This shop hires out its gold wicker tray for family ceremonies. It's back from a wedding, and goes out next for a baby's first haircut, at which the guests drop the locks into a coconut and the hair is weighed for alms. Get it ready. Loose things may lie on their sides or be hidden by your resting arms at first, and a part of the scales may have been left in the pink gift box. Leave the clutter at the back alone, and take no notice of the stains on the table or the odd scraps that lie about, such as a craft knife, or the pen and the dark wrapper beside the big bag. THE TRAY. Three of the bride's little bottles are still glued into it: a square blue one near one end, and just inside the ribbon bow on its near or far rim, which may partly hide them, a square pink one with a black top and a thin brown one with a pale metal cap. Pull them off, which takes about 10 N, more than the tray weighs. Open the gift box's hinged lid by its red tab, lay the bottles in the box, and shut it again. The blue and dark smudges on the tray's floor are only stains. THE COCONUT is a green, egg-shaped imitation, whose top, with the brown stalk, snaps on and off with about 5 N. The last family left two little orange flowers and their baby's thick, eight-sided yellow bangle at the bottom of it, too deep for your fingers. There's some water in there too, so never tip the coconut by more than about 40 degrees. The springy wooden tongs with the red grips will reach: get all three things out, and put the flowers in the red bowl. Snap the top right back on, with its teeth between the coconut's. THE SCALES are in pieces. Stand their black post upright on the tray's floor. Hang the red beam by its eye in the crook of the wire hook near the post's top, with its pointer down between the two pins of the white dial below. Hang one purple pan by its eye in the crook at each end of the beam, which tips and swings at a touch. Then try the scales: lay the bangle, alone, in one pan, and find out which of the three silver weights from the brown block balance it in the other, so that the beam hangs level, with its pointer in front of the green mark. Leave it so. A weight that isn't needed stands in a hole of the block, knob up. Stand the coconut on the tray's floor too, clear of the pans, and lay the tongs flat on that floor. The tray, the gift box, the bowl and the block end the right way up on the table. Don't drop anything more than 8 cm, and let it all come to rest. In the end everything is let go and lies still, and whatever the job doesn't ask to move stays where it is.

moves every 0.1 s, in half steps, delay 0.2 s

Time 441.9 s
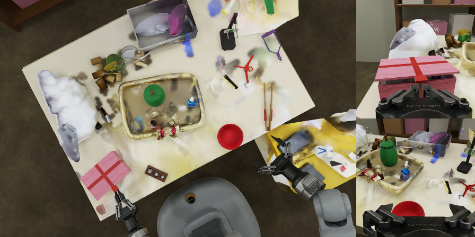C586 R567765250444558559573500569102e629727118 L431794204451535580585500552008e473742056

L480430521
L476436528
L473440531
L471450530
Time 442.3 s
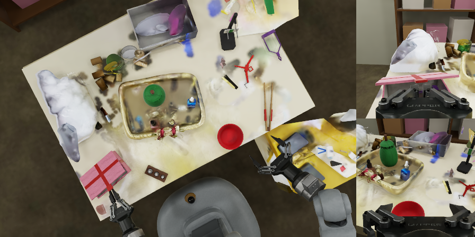C586 R567765250444558559573500569102e629727118 L428781208451535580585500552008e471743057

L471454530
L470462532
L468464533
L467470535
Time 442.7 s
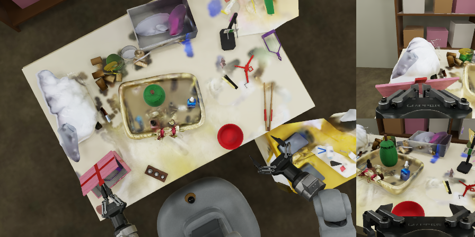C586 R567765250444558559573500569102e629727118 L422773214451535580585500553007e468747063

L464474536
L464484536
L462488536
L465496535e462510538
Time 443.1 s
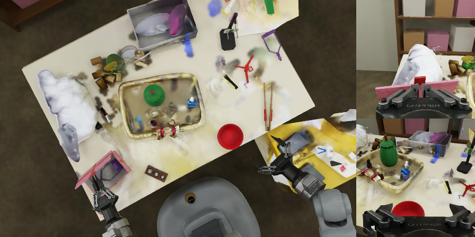C586 R567765250444558559573500569102e629727118 L416768222451534580585499552007e464751071

L469498528e460506531
L478502522
L487502513
L490504511
